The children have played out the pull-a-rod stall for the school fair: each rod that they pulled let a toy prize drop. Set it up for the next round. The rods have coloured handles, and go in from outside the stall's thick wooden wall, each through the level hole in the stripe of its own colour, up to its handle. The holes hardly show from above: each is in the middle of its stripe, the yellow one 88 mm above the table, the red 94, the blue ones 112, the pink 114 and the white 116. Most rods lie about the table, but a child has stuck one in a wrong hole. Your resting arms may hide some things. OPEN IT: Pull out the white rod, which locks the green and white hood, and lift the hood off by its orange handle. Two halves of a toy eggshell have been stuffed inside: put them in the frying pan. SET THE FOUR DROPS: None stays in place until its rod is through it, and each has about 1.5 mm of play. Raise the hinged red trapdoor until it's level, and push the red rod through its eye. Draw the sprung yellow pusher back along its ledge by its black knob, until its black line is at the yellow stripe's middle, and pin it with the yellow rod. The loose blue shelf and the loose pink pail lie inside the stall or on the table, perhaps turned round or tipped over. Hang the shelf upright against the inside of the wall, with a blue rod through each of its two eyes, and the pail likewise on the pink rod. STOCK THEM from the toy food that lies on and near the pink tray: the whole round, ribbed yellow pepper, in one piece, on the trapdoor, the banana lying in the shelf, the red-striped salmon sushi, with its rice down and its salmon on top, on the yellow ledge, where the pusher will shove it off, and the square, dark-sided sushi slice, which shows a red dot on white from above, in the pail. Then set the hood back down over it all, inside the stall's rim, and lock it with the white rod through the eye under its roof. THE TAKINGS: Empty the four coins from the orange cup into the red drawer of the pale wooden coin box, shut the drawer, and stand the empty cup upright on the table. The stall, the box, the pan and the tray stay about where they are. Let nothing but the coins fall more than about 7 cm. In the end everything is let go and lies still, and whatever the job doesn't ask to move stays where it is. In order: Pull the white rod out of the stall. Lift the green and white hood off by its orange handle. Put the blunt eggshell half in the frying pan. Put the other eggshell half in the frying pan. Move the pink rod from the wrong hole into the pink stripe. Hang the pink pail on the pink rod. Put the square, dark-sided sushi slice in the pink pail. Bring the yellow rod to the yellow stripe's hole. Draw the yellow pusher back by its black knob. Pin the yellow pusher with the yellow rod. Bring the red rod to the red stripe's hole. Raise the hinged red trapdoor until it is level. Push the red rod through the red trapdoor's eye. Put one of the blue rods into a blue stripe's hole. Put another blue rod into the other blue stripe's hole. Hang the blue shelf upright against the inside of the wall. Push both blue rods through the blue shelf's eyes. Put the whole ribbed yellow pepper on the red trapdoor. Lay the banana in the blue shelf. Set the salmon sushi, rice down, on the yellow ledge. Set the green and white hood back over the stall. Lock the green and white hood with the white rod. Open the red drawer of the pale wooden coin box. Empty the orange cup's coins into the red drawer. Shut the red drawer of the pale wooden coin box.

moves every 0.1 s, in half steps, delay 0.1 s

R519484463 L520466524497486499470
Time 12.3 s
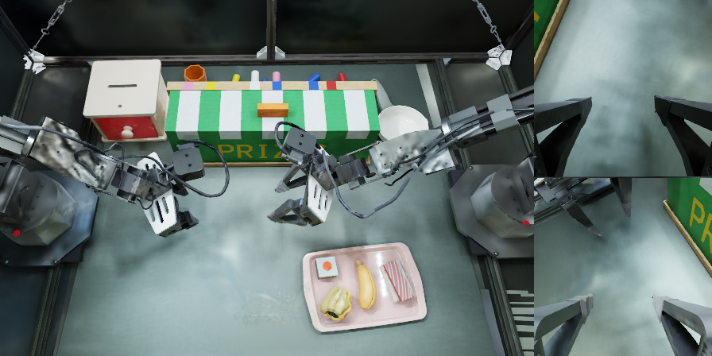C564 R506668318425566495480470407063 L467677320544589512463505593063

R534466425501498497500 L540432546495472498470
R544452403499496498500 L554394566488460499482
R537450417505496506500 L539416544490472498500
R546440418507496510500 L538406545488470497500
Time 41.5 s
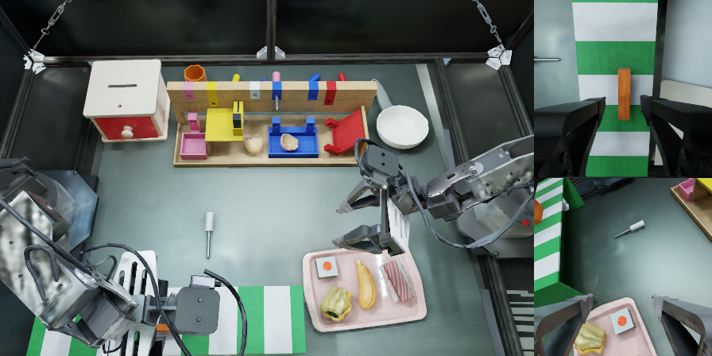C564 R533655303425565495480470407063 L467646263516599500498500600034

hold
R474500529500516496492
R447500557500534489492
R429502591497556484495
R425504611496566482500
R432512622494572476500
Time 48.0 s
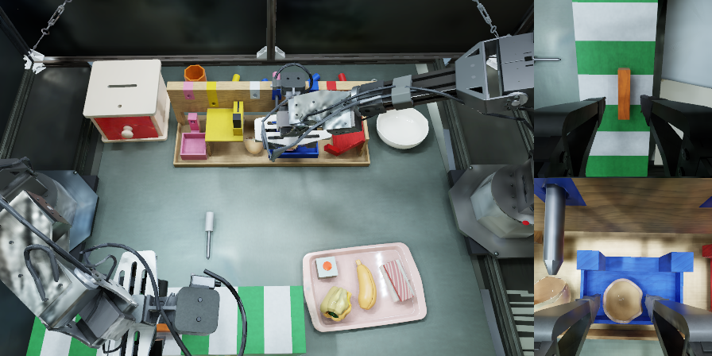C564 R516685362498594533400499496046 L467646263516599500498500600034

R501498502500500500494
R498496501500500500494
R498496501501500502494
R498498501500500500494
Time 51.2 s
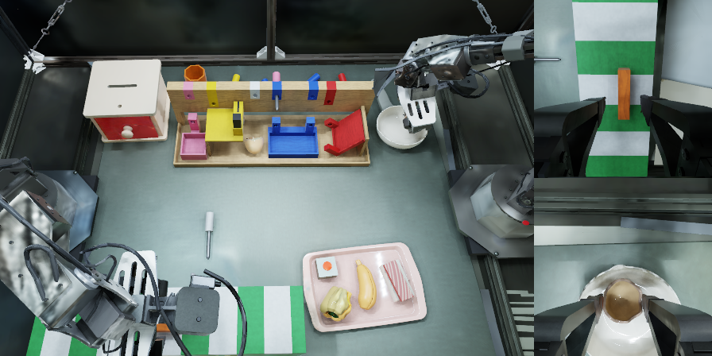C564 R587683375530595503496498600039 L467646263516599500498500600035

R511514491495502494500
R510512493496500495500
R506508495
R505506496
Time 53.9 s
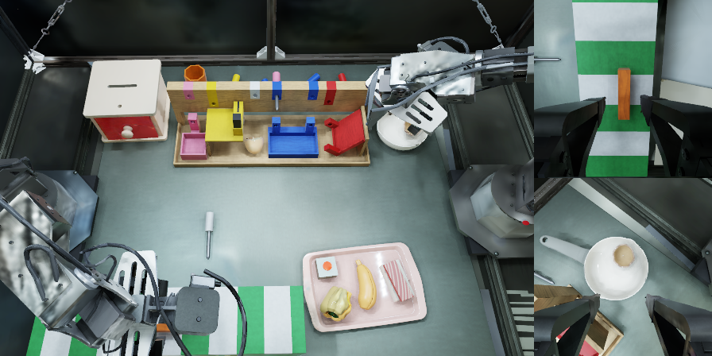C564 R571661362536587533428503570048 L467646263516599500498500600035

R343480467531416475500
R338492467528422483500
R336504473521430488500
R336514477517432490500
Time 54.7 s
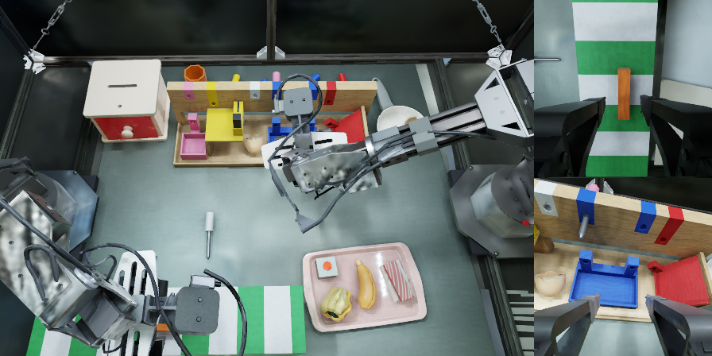C564 R520667354506569572402519490048 L467646263516599500498500600035

R442508506504480500500
R466492507502492505500
R480480505501496506500
R481478502501498506500
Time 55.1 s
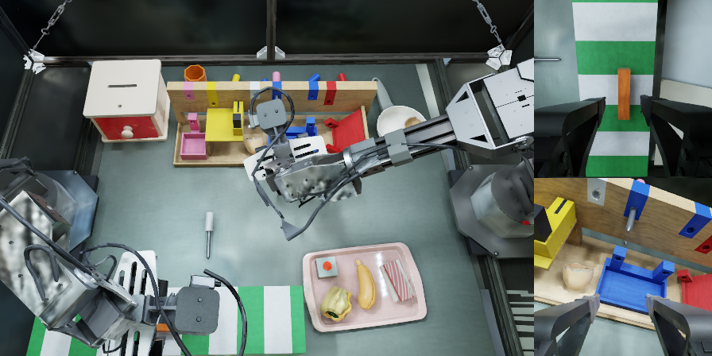C564 R513672354500567574405523479048 L467646263516599500498500600035

R484478503501498506500
R483478501501498506500
R490482502
R493486503
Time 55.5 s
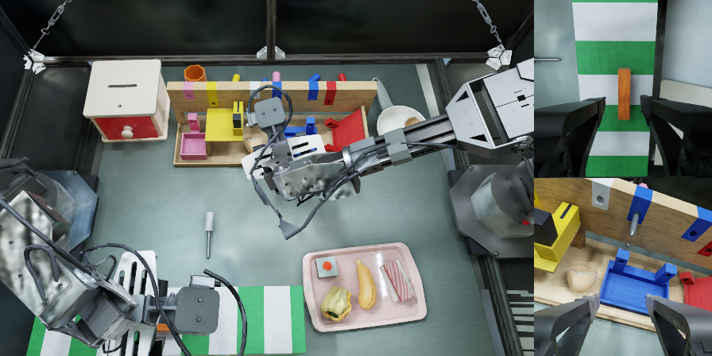C564 R511671354499567574405522478048 L467646263516599500498500600035

R496490500
R496490500
R497492499
R500492500
R497492499
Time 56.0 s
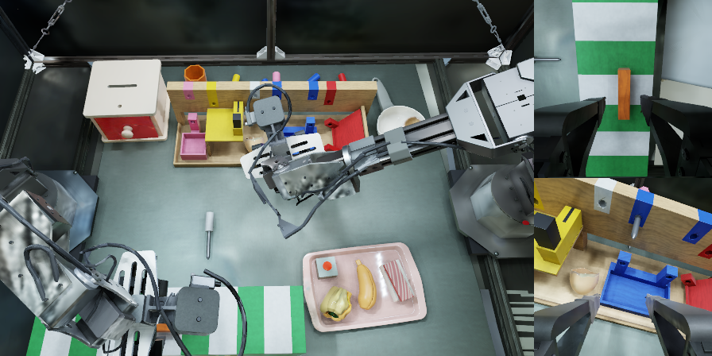C564 R511670355498567574405521478048 L467646263516599500498500600035

R497496499
hold
hold
R469514499503486497500
R437530497506472493500
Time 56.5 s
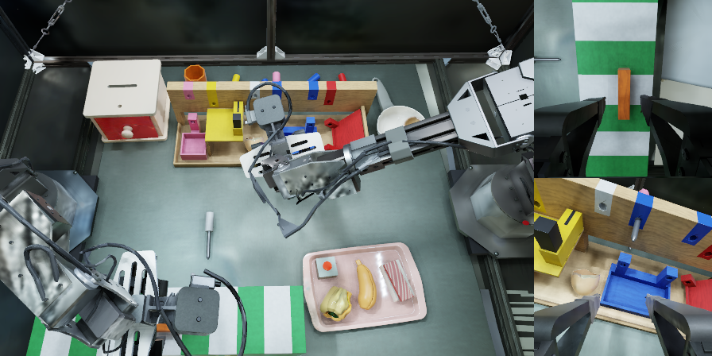C564 R510669355498567574405521478048 L467646263516599500498500600035

R428554510506470489500
R437570526505474487500
R460568538505486491500
R480564548503496497500
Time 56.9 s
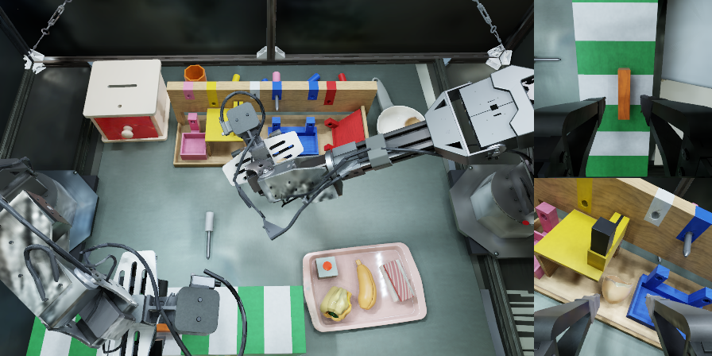C564 R498674357487565575411525462048 L467646263516599500498500600035

R490558535500496496500
R490552522
R494540507
R498528496
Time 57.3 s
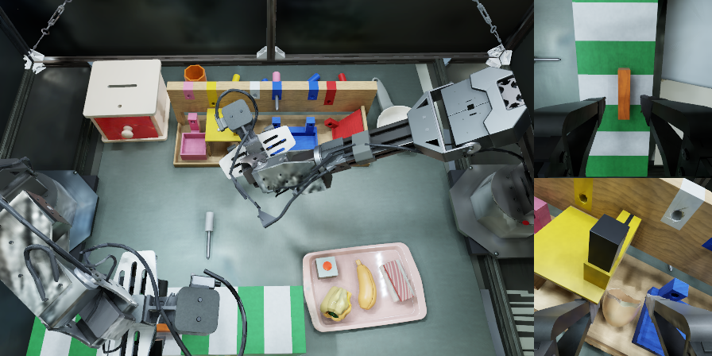C564 R496680363486565575412526461048 L467646263516599500498500600035

R500522496
R503522497
R504522498
R503522497
R503518497
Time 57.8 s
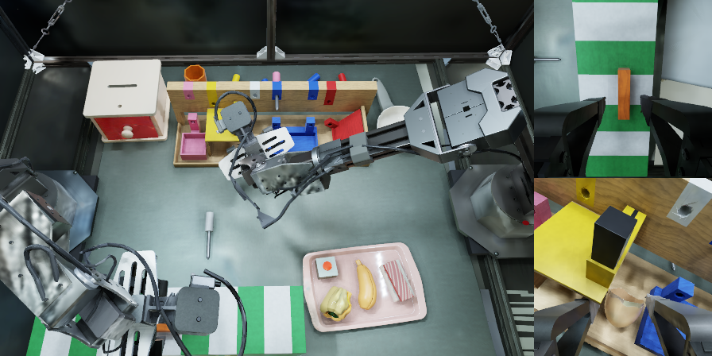C564 R495682363486565575412526461048 L467646263516599500498500600035

R500510496
R500504496
hold
hold
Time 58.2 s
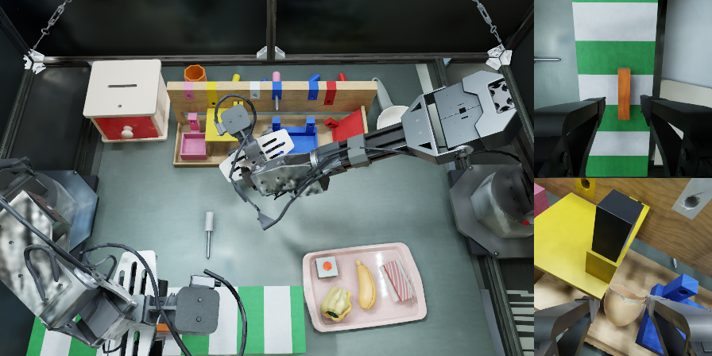C564 R496684363487565575412527461048 L467646263516599500498500600035

hold
R499502498500498500495
R499500498500498500495
R502502499500500500494
R502500499502500499494
R502498499500500500495
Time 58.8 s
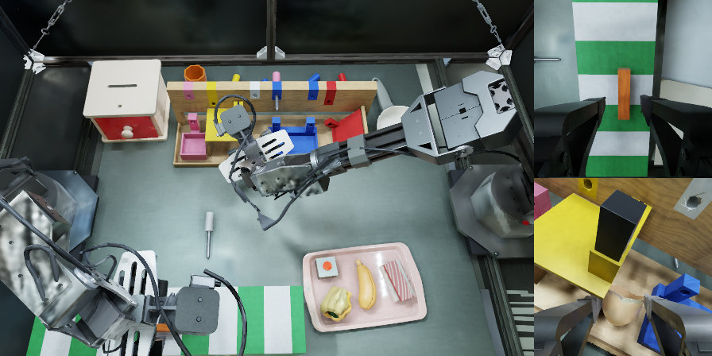C564 R495684363486565575412527460044 L467646263516599500498500600035

R503500501500500500495
R510486478499498498507
R515470451
R532442435497496493500
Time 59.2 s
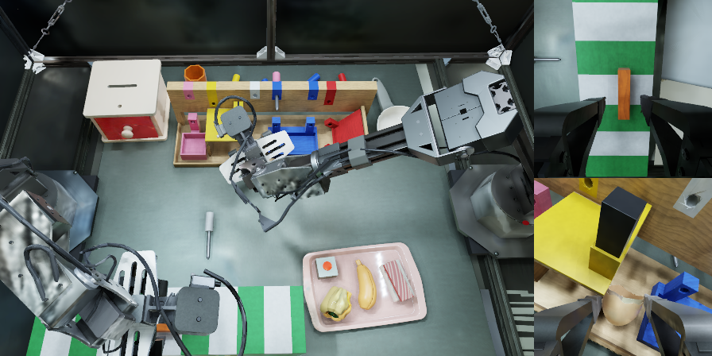C564 R496684361486565575413528460043 L467646263516599500498500600035

R547416433493496490500
R583406474483498477500
R612410511475498468500
R632420526467498465500
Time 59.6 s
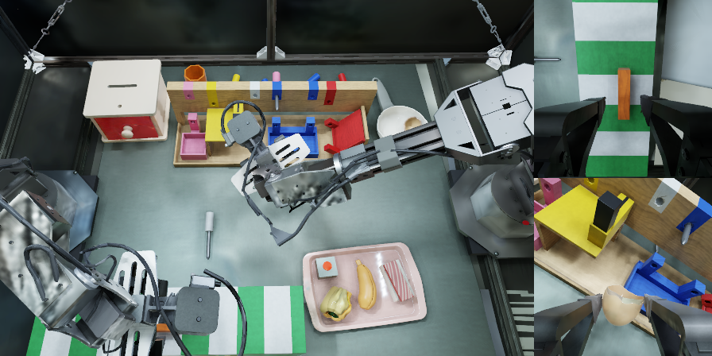C564 R506672351491571570419536454043 L467646263516599500498500600035

R640430525460496465500
R644442519451492474500
R644454514444490479500
R643466521438492495500
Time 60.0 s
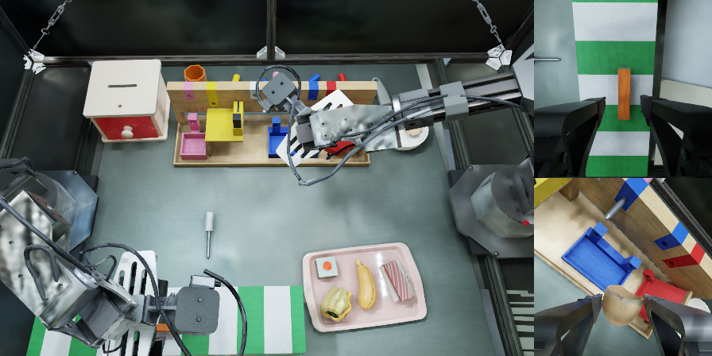C564 R526661355504584554429540442043 L467646263516599500498500600035

R643478526435494507500
R628494526439486525500
R615508523445478538500
R587530529465468544500
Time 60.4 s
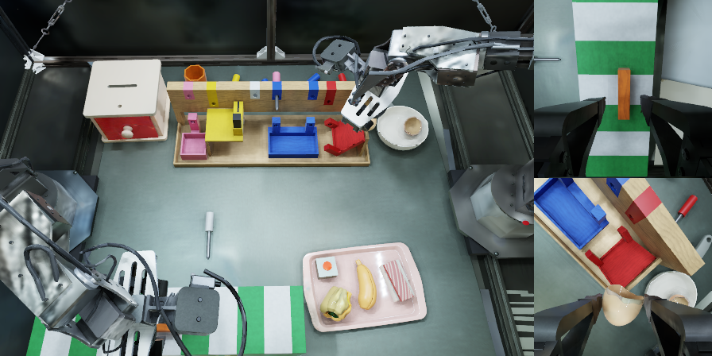C564 R552656359501598519436515425043 L467646263516599500498500600035

R567546536482464543500
R550560543502462539500
R549568550514462531500
R545562548519472522500
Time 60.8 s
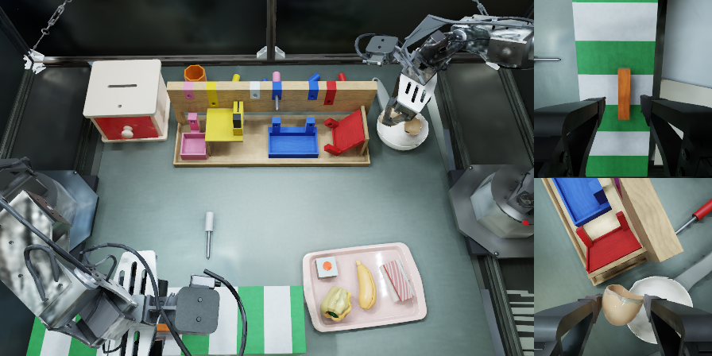C564 R567664367472596503462492408043 L467646263516599500498500600035

R543552542519480518500
R535556528514488511500
R531566519509496505500
R519568509
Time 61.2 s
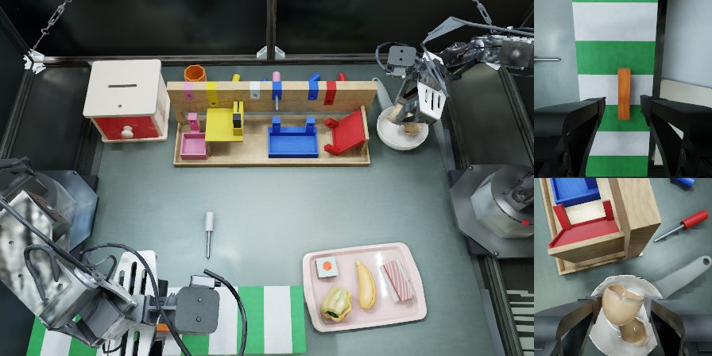C564 R574672374462592510478501403043 L467646263516599500498500600035

R509566500
R503552503496506500500
R499542507
R500528504
